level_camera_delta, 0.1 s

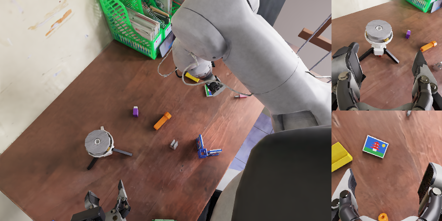R 187 774 420, 45 88 12, 49 -13 -86, 98. L -166 655 20, -28 25 93, 95 -10 31, 73. Camera 903, 0 93 36, 100 0 0

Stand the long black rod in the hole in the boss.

R530495496499506500501 L500500500500500500501
